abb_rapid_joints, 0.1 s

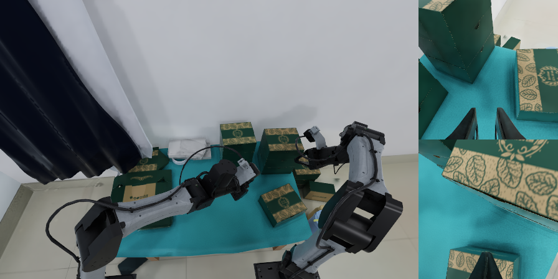R joints -35 100 90 -78 -41 -51, 328 -399 202, 39 54 -75, 38 -83 -40, 0. L joints -61 117 88 0 2 7, 283 -213 176, 39 -78 -49, -91 -40 -10, 17. Camera -46 -63 833, 62 -2 -78, -7 -100 -3
T_ROB_R: MoveAbsJ [-34.5,99.8,89.5,-78.4,-41.4,-50.7], vmax, fine, tool0;
T_ROB_R: g_MoveTo 0.0;
T_ROB_L: MoveAbsJ [-61.2,116.8,88.0,-0.4,1.7,7.4], vmax, fine, tool0;
T_ROB_L: g_MoveTo 16.9;

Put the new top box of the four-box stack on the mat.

T_ROB_R: MoveAbsJ [-28.2,100.9,103.5,-80.6,-37.3,-37.8], vmax, fine, tool0;
T_ROB_L: MoveAbsJ [-55.6,113.9,96.1,-10.8,10.3,18.0], vmax, fine, tool0;
T_ROB_L: g_MoveTo 24.5;
